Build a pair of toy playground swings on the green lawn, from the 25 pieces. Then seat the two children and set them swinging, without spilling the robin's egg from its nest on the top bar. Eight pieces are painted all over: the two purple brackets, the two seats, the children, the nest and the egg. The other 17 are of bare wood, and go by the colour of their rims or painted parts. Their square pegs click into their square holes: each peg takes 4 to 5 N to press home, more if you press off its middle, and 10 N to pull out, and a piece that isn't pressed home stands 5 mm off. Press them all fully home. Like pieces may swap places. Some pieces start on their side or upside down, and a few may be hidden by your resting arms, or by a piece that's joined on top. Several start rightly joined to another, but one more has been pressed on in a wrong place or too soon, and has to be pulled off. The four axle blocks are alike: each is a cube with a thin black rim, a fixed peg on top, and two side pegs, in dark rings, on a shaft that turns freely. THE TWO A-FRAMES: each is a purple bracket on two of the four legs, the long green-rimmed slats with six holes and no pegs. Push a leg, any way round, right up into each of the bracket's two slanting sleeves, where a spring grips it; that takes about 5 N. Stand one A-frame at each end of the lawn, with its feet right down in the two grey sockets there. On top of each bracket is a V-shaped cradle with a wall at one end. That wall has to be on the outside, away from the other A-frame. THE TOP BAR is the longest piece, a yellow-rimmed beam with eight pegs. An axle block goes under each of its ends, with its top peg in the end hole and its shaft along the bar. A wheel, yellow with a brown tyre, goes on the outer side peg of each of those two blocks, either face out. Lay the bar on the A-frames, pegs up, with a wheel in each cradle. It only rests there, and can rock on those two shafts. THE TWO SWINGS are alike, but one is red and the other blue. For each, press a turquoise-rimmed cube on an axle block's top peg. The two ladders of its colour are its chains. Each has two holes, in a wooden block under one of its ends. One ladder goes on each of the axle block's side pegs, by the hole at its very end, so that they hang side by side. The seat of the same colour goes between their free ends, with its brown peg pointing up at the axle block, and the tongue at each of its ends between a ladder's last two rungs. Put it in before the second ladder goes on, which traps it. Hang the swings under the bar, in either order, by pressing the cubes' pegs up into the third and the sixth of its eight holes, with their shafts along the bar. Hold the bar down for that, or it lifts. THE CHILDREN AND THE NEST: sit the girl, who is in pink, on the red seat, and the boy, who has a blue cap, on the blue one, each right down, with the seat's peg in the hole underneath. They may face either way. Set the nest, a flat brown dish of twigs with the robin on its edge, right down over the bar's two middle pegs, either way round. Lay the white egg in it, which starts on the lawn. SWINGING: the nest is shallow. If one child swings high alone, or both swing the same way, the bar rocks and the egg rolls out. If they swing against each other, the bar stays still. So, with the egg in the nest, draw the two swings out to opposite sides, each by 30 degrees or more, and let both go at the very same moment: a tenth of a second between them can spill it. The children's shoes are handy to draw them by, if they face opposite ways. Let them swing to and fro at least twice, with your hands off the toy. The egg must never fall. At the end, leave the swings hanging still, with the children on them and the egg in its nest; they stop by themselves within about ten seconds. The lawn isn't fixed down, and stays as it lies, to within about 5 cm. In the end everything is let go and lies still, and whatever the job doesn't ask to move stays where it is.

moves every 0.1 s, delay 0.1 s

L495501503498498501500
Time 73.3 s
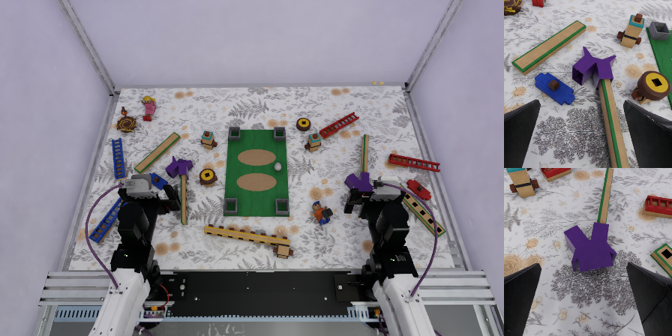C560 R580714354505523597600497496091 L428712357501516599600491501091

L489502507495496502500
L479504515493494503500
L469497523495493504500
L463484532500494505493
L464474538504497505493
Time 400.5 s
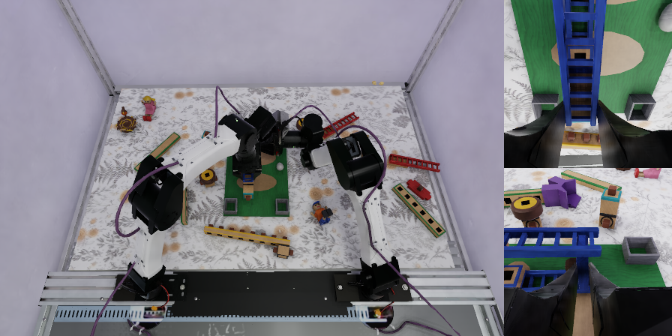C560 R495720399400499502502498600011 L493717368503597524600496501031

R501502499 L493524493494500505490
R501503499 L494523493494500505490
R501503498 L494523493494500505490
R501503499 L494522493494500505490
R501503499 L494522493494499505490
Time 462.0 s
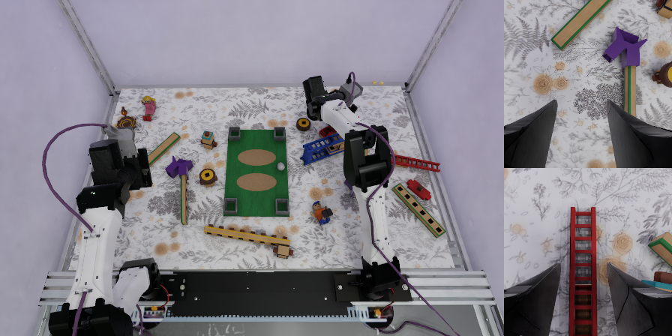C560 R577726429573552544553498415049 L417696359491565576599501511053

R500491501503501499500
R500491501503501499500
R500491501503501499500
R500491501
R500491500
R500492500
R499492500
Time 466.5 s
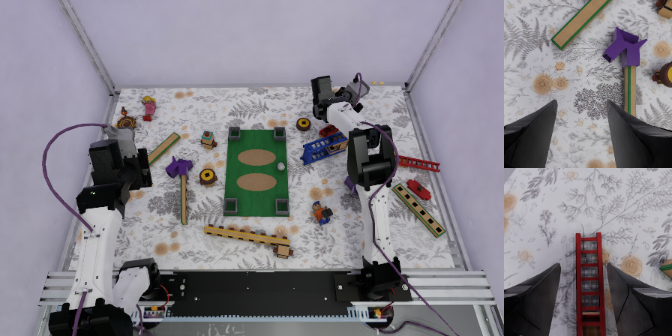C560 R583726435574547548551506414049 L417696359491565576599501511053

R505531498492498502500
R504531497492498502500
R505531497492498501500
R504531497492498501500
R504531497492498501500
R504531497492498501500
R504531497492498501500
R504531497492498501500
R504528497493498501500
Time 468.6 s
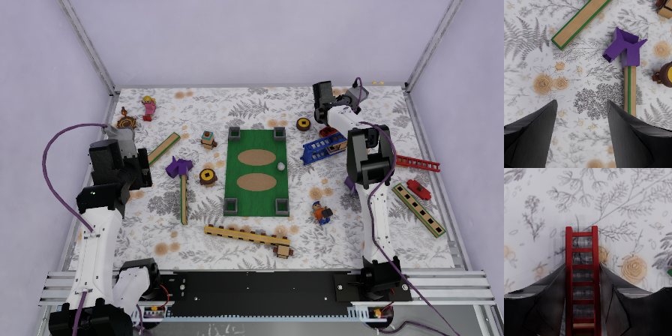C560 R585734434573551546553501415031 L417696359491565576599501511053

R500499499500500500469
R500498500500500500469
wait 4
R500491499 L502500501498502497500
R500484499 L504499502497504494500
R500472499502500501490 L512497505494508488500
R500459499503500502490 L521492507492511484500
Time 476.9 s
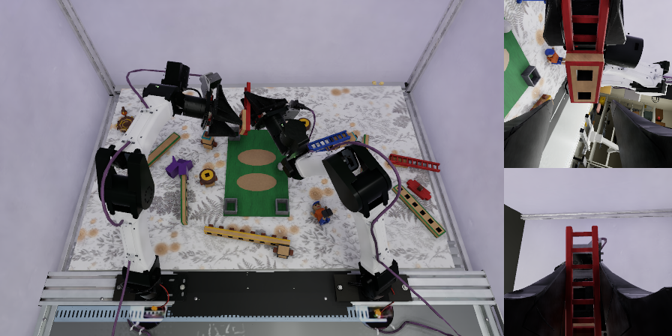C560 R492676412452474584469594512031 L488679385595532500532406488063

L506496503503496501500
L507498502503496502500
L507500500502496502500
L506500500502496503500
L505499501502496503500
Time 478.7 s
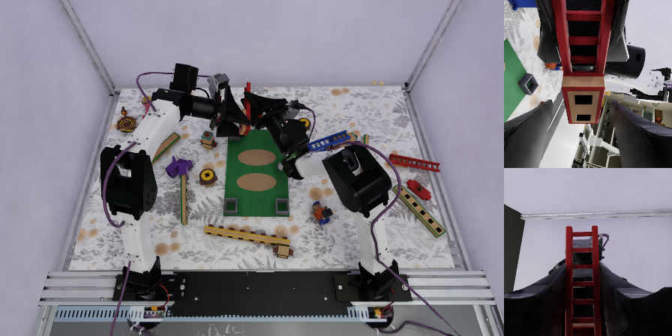C560 R492676412452474584469594512031 L492680386595531502531406487063

L498498500502497502500
L498498500502497502500
L498498500502497502500
L498498500502497502500
L498498500502497502500
L498498500501497501500
L498497500
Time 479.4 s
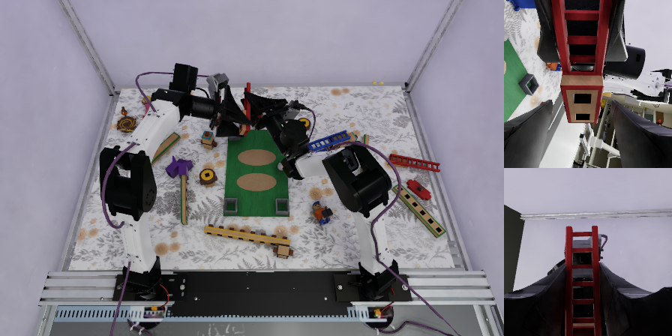C560 R492676412452474584469594512031 L492679386595532503532406487063

hold
hold
hold
L499501500501499501460
L499501500501499501460
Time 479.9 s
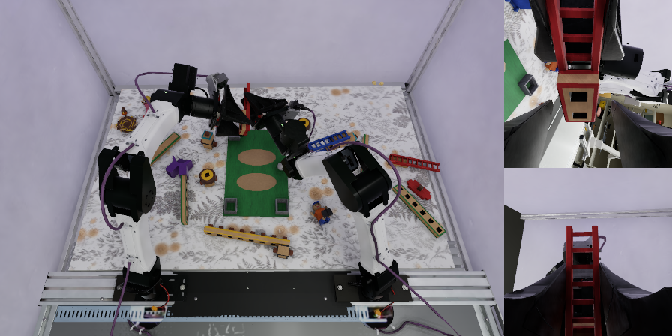C560 R492676412452474584469594512031 L492679385595532503532406487052

L500499500501499501460
L500500500501499501470
L500499500501499501470
L499499501501499501470
hold
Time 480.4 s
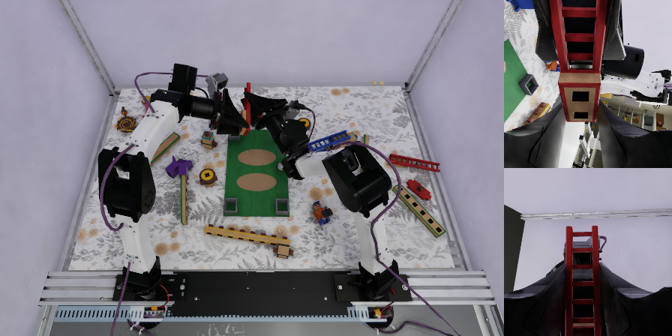C560 R492676412452474584468594512031 L492679385595532504532406487031

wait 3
R500500501500500500521
R500500501500500500521
R500500501500500500520
hold
L500498499
L500498498
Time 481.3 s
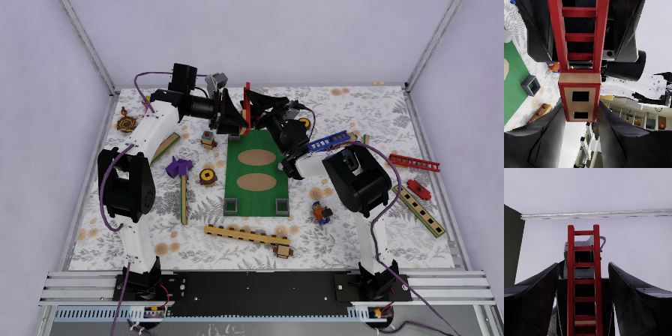C560 R492676412452474584468594512051 L492679386594534505534407487031

L500498498
L500499498
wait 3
R502502493
R504504486
R510509475 L499501498500501502490
R516507467 L497502498499501505490
R522502462 L488507496500500511490
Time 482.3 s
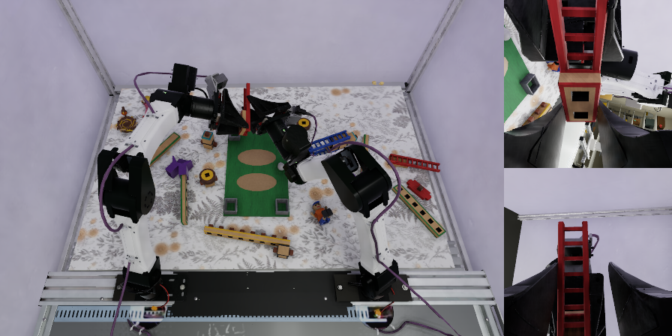C560 R495682408452476584469595509052 L491680384593535504536407490031

R522498460 L481511497502499517490
R525492475504504496500 L474522494501498523490
R527483490506507491500 L468534488497497527490
R530477504507510485500 L468542483496497530490
R533482511505512479500 L471542480496498531490
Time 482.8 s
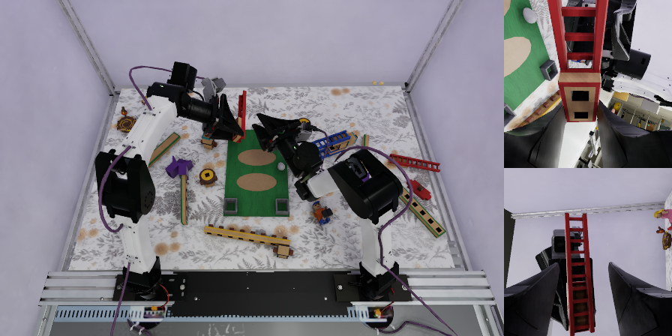C560 R502684400453479586475596510052 L486685380583556504556418489031

R536494514502513475500 L476542478497498531490
R534505514499513471500 L481543476497498532490
R534513511496512469500 L489546476496498532490
R535515508495511469500 L495547478496498532490
R538514505495510468500 L500548482496497532490
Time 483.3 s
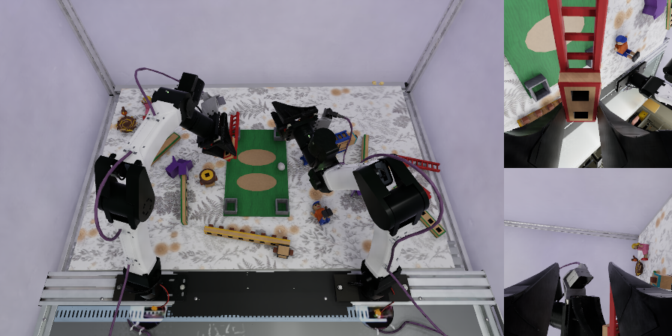C560 R516681406462489592504599514052 L482698372559580503580441490031

R540514502495509468500 L503548484496495532490
R540516499494508468500 L508547487496493531490
R540517495493508469500 L511551489495492531490
R529517494493505475500 L506546495495492526490
R529517491493505476500 L507547498495492526490
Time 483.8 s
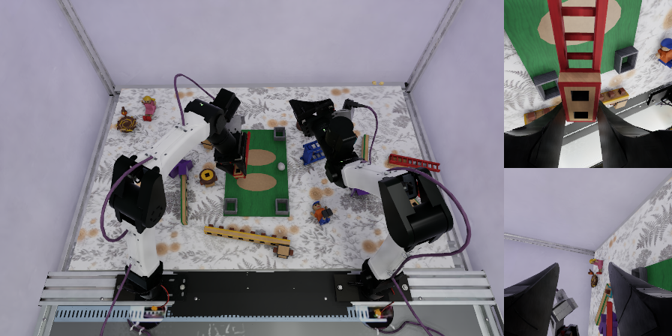C560 R531682407471503596536593508052 L489712364531595501594469489031

R531518490492504476500 L510542501497491525490
R530515490493504478500 L509534504499492522490
R536513486493504476500 L508535503498493521490
R539513482492504474500 L504537501498494521490
R543516477490504471500 L498535503498494517490
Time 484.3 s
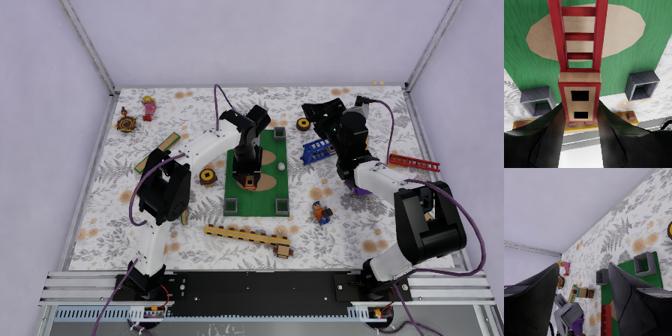C560 R542685405478515596556583500052 L496724363511599500599489492031

R546517474489503470500 L493533503499494513490
R534518478490502477500 L491523502499495509490
R533521475489501477500 L491520503500495507490
R533524472488500476500 L491522501499496507490
R529521474489500479500 L491522501499496507490
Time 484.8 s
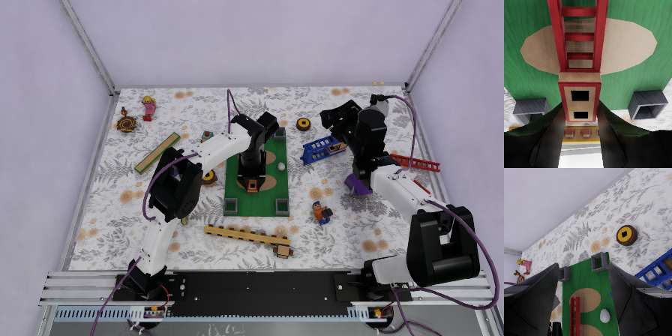C560 R555687399487528595576565492052 L496729363505600499600495494031

R532516470489500479500 L492519501499497506490
R532517467488499478500 L493518501499497506490
R529517470489499480500 L493517501498497506490
R530517466488498480500 L492516500498497506490
R530519462487498479500 L492516500498497506490
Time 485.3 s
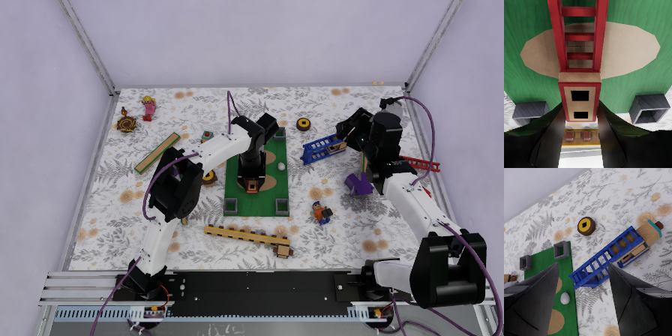C560 R566688390494537593587547486052 L496729363505600500600495494031

R528520463487498481500 L492516500498497506490
R528519460486497480500 L492516500498497506490
R527520457485496480500 L492516500498497506490
R525521458485496481500 L493515500498497506490
R523520457485496482500 L494512500499498505490
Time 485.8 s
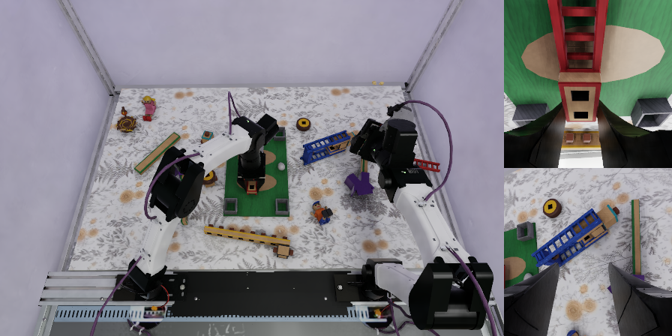C560 R577691378502548588595526484052 L495732363502600499600498495031

R520520459485495484500 L496506500499498503490
R518521461485496486500 L498501501
R515520465486496488500 L498501500
R511517471489496490500 L498501500
R508515475490496492500 L498501500
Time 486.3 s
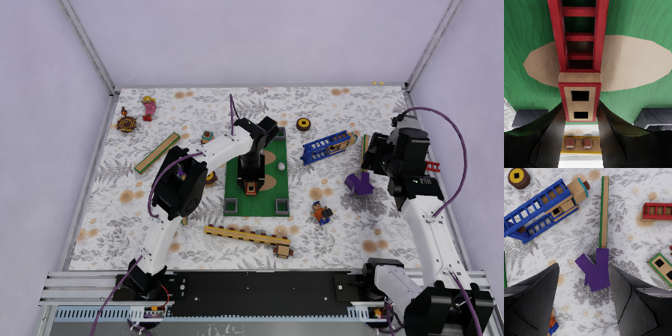C560 R583693368506557582598510485052 L495733364500600499600499497031

R507513477492497493500 L498501500
R507512479492498494500 L498501500
R506511481493498494500
R506511482493498495500
R506510482493498495500
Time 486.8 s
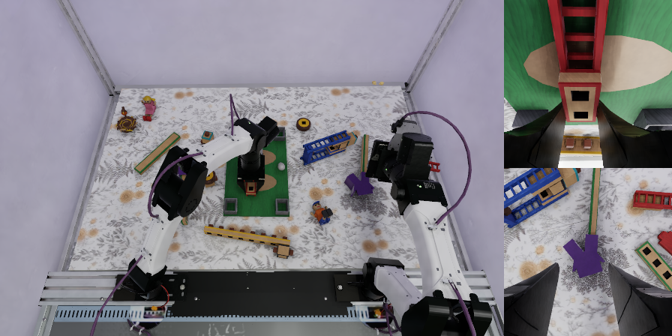C560 R585694363508561579599504487052 L495733364500600499600500497031

R506510482494498495500
R505508485495499496500
R503508489496499497500
R502508491496499498500
R502508492496499498500
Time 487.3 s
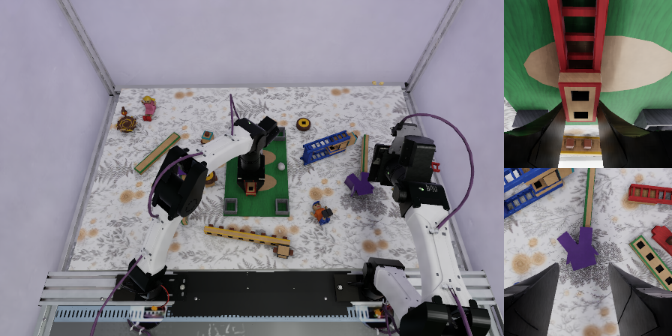C560 R586695361508562578599501488052 L495733364500600499600500497031

R502508492496500498500
R502508492496500498500
R502508492497500498500
R502507493497500498500
R502507493497500498500
R502507493497500498500
R502507493497500498500
R502507493497500498500
R502507493497500498500
R502507493497500498500
R502506494497500499500
R502504495
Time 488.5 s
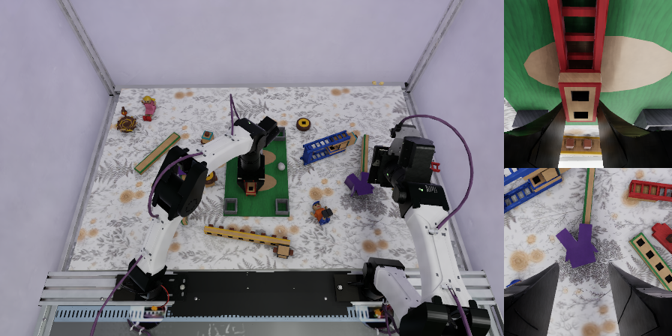C560 R586696360508564576599500489052 L495733364500600499600500497031

R502502497
R502501498
hold
hold
hold
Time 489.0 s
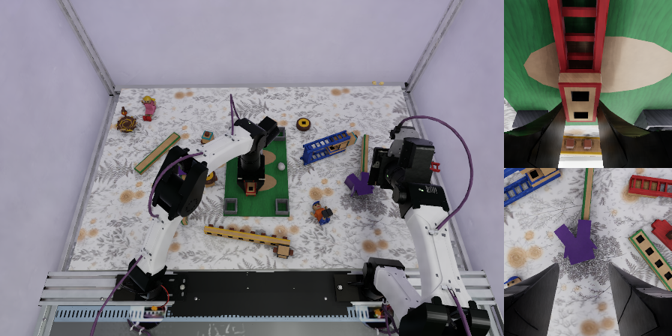C560 R586697359509565576599500489052 L495734364500600499600500497031

hold
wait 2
R494490502 L500498500500500500523
R488480504500499500500 L500498500500500500523
R482467508501498500500 L500498500500500500522
R477455513502498500500 L504495503502501498500
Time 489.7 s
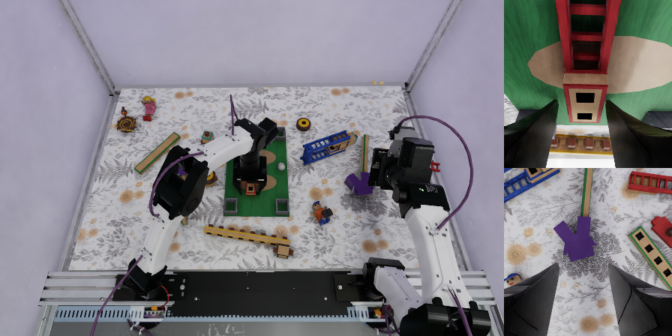C560 R584694359508566575600499491052 L493735363497600495600503498053

R477454513502499501500 L507493505504502497500
R476458511501498501500 L507494505504502496500
R476461509500496502500 L507493505504502496500
R475463509500494502500 L508493505504502496500
R472463511500492502500 L507489505504502496500
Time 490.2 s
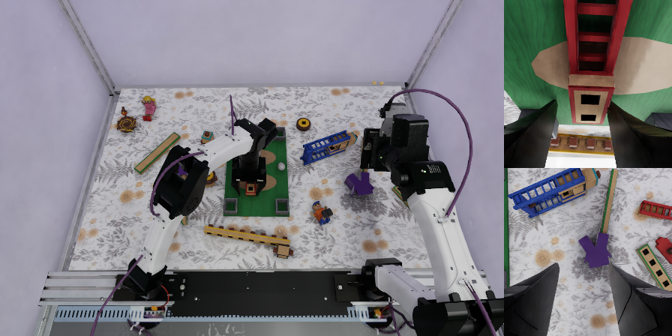C560 R575678364501564577600499499052 L493735362497600495600503499053

R469465512501491502500 L507484505504502496500
R467466512501490502500 L507480505504502496500
R459464514501487503500 L505468507505502496500
R452461517501484503500 L502458510506501495500
R449464518502483503500 L490455514508501493500
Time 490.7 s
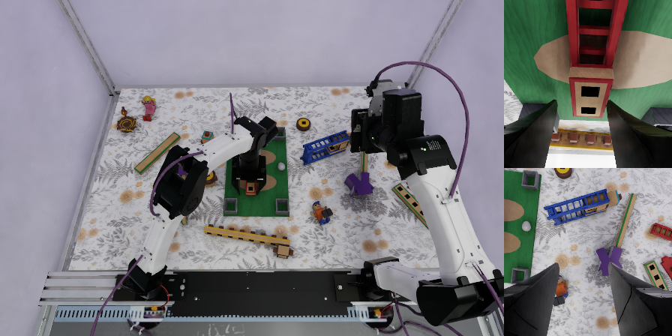C560 R562664370490562577599499514052 L493731363496600495600504499053

R450471517501483503500 L479455518511500491500
R455478513501484502500 L472456519513501490500
R455481514501484502505 L469458517515502490500
R453482515502483502505 L471463517517504490500
R452484515503482502500 L474468517517505491500
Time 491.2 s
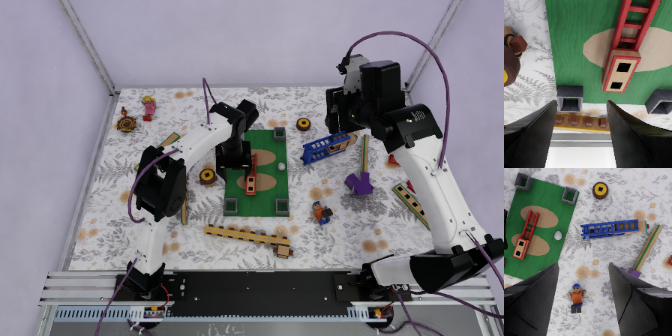C560 R546657377474561574595501532056 L480719367502600503600498506053

R451487516503482502500 L473470517518506491500
R450490516503481503500 L472470518520506492500
R449490517504482503500 L471471515520506492500
R448493517505481503500 L471470514522505493500
R446494518506481504500 L470470514523505494500
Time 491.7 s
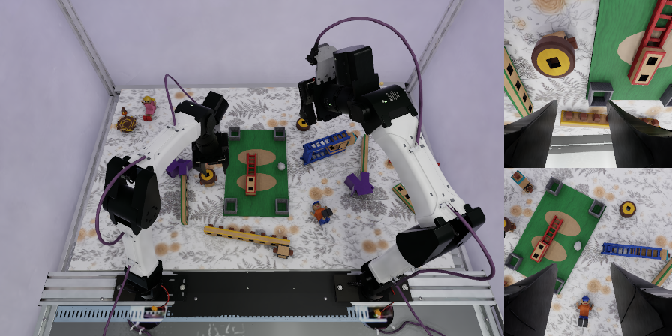C560 R530657383459562567586502550056 L465711370507599515599492507053

R447494519507481505500 L471471513523505495500
R447496520507481505505 L469472512523505497500
R447499520507481505505 L468474510524505498500
R447500519507482505500 L468476509524505499500
R448503518507482505500 L467477507525505500500
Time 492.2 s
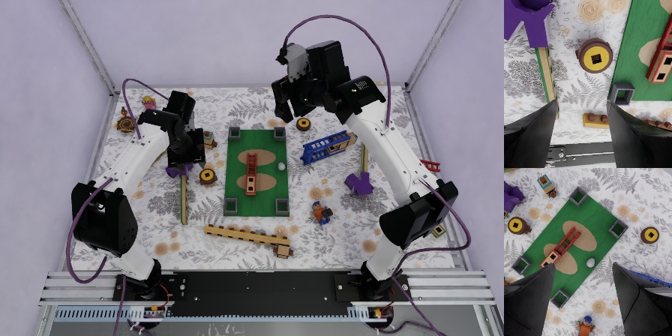C560 R515663390446561558575503566060 L450704368508595532599489509053

R448505518508482506500 L466477507526504501500
R450505517508482506500 L466478506526504502500
R450508516508482506500 L467479504526504504500
R450509516508482506500 L467480504527504506500
R451510515508483506500 L469482504526504507500
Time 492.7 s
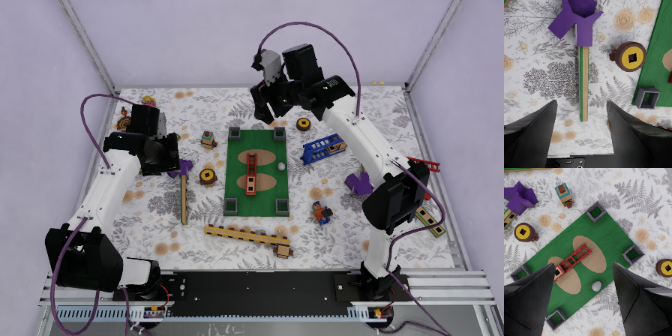C560 R501672396436560548562503578060 L434700363504587549599489511053

R452511515508483506500 L469483503526503508500
R453513514508483507500 L469483503526503509500
R455513513508484507500 L470484503525503510500
R456516512507484507505 L475484505523503510500
R456517511507484506505 L481484508521504510500
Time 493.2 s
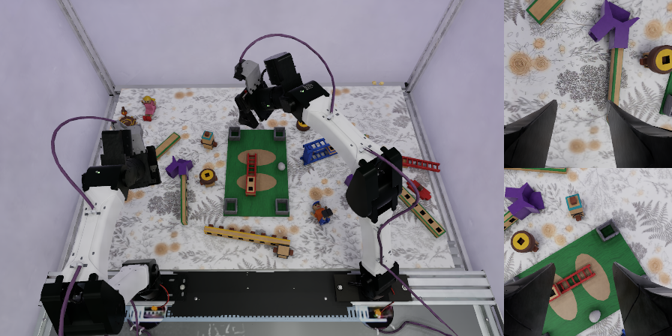C560 R489685401428558539550503587062 L421699356494577564599495515053

R456517511507485506500 L485485510519504510500
R457519510507485506500 L491486512516505508500
R458520509507485506500 L495486514514505506500
R460520508507485506500 L498486516512505505500
R462520508506488506500 L500487516511505504500
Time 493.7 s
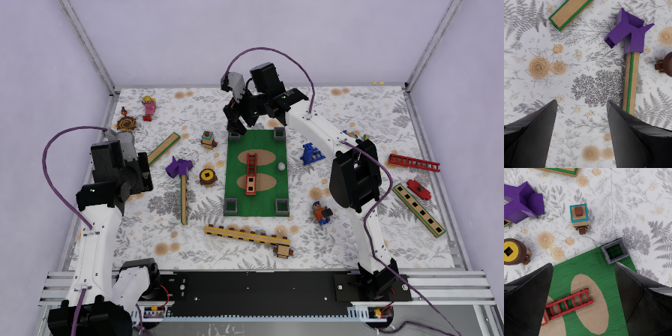C560 R479699406423556530537502593065 L417699355490572569599499515053

R465519506506490506500 L501487515511505504500
R468515504505492506500 L501488515511505504500
R470509504505493506500 L501488515511505504500
R474503503505494506500 L501488515510505503500
R476500502505495505500 L501487514510505503500
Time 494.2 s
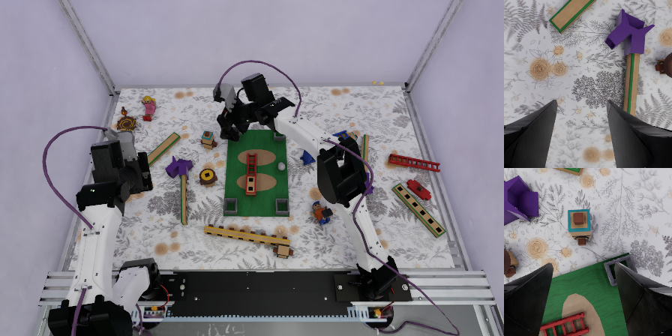C560 R472710409421555526532502595065 L417699355490572569599499514053

R478499501505496505500 L501487514511505503500
R479498500504496505500 L501487514511505503500
R479500500504496505500 L501487514510505504500
R481502500503496504500 L501487514510505504500
R481502500503497504500 L501487515511505504500
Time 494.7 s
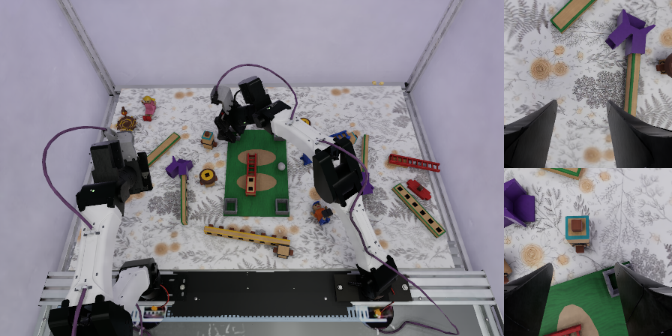C560 R470712410420553526531500595065 L417699355490572569599500515053

R481503499502497503500 L502487515510505503500
R482499499503497504500 L502487515510505503500
R483495498503497504500 L502487514510505503500
R485493499503497504500 L502487514510505503500
R486493498502497503500 L502487515511505503500
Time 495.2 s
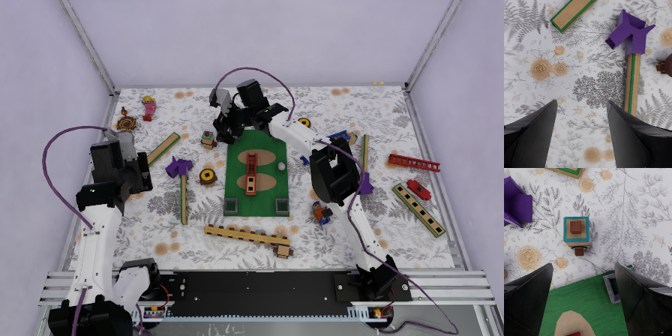C560 R469715410419553526531500595065 L417699355490571569599500514053

R486494498502497503500 L502487514510505503500
R486494498502497503500 L502487514510505503500
R487495497502497503500 L502487514510505503500
R487495497501497503500 L502487514510505503500
R487495497501497503500 L501487514510505503500
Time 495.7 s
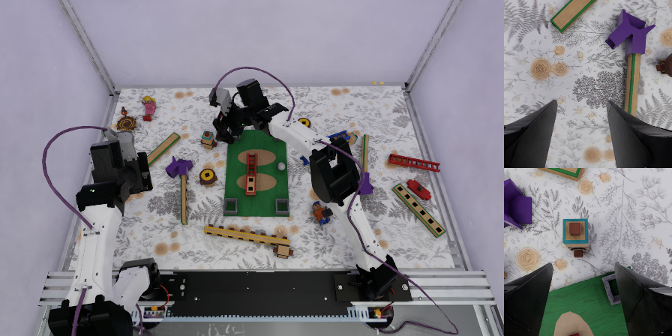C560 R469714410419553526531500595065 L417699355490571569599500514053

R487495497501497503500 L501488514510504503500
R487495497501497503500 L502489512509503502500
R487495497502497503500 L502491511508503501500
R488496496501497503500 L502492510507503501500
R491497496501498502500 L502492510507503501500
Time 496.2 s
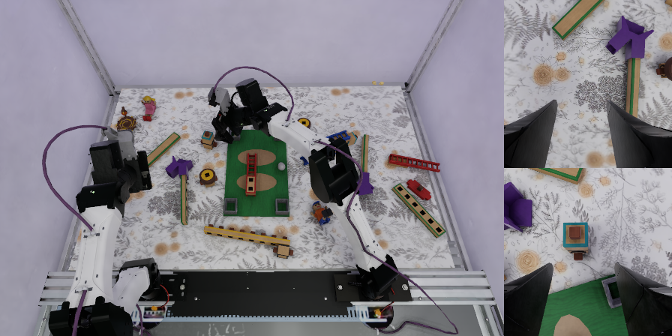C560 R467714410418552526530499595065 L416698356490569572599501513053

R493497498 L502492509506503501500
R495497499 L503492509506502501500
R495497499 L503492509506502501500
R495497499 L503492509506502501500
R495497499 L502492509506502501500
R495497499 L502492509506502501500
R495498499 L502492509506502500500
R496498499 L502492509506502501500
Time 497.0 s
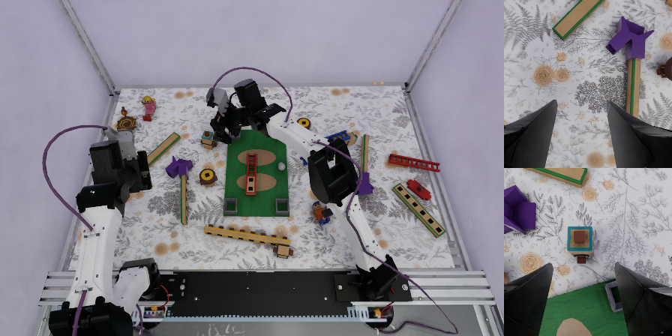C560 R466713410418551525529499596065 L416698356490569572599502513053

L502492509506502501500
L503492509506502501500
L502492509506502501500
L502492509506502501500
R496506501 L502492509506502501500
R492512501499501501500 L502492509506502501500
R489518501 L502492509506502501500
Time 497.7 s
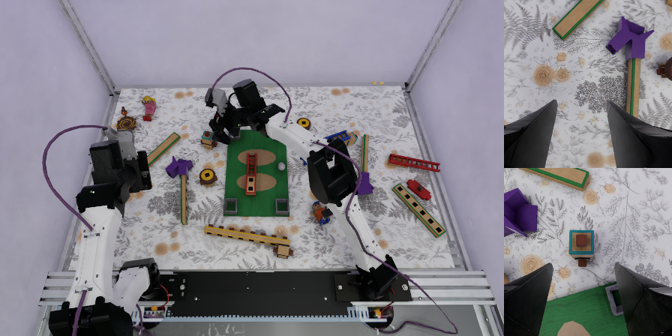C560 R465714410417550525528498596065 L416698356490569572599502513053

R487520501 L502492509506502501500
R488517502 L502492509506502501500
R491510504 L503492509506502501500
R494505505 L502493508506502501500
R496503506 L501494507505502500500
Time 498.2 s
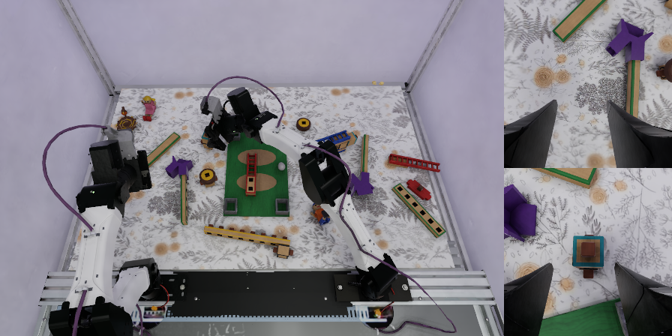C560 R460722409417550523527501596065 L416697357490568573599502513053

R496504506 L502494506505502500500
R496507505 L502495506504502500500
R497507504 L503495506504502500500
R498506504 L503495506504502500500
R498505505500503500500 L503495506504502500500
